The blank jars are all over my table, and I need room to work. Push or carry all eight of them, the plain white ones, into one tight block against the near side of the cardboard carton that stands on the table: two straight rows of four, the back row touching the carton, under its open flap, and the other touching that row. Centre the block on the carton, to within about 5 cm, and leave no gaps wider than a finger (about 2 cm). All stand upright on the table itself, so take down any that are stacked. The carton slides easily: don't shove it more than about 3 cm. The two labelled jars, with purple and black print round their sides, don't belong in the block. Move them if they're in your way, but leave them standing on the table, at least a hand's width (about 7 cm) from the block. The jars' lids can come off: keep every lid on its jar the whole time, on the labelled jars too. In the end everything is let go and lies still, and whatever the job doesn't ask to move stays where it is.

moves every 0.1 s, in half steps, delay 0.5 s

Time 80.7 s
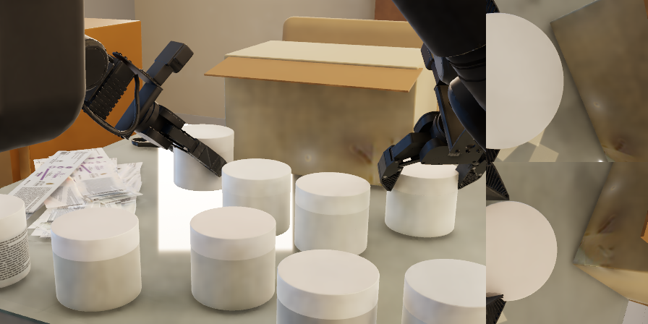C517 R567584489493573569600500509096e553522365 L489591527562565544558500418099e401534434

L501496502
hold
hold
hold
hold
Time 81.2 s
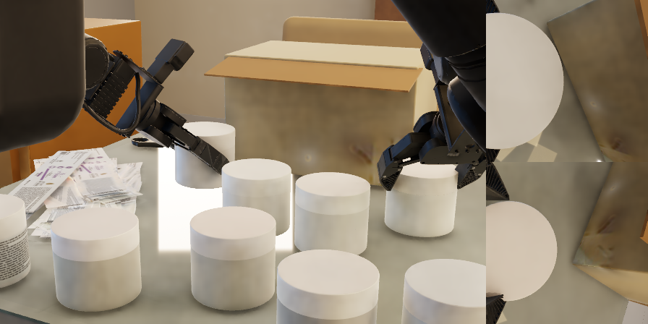C517 R567584489493572569600500509096e553522365 L490589528562565544558500418099e401534434

hold
R500500500500500500514
R500500500500500500513
R500500500500500500512
R502502499500500500507
R501502497
R501502497
R501504497
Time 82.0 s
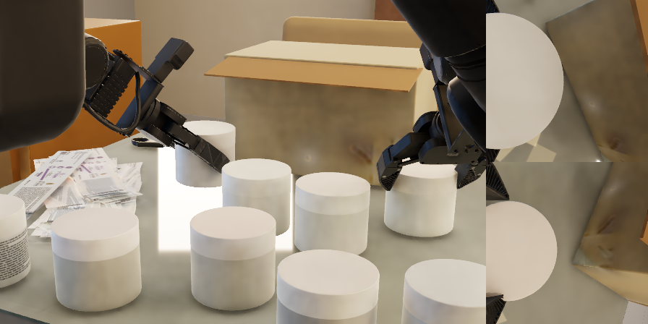C517 R567584489493572569600500510104e553522365 L490589528563564544558500418099e401534434

R501504497
R502508484 L512498499501498502490
R503512472 L522496500
R507520467500496500500 L534496497502498499490
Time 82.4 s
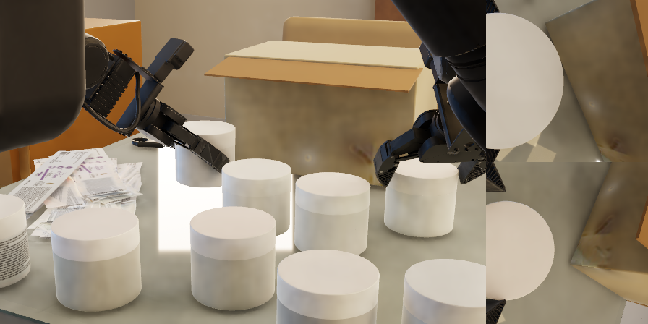C517 R567584489493572569600500510108e553522364 L490589528563564544558500418099e401534434

R507524471500494500500 L531500496
R507524474499494498500 L527502494e508494512
R504522478 L521502498e502492513
R505518482500496500500 L513502501
R503516486500496500467 L510504501
R506516487499496498467 L513502498500498500490
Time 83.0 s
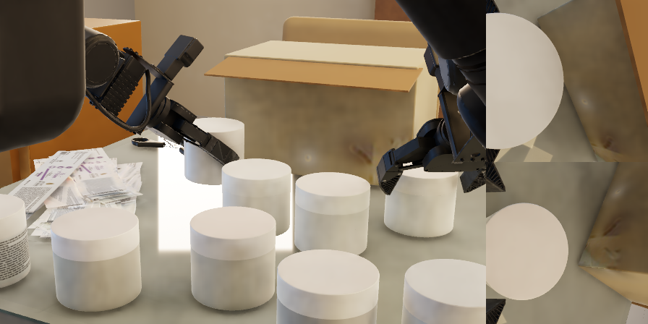C517 R568586484491572569599500512108e554523360 L495588527562564546559500419099e404534434

R502516489500496500471 L512504497
R505516489500496500484 L511504498e493492512
R505514489 L507502500e491490516
R504508492 L501502502
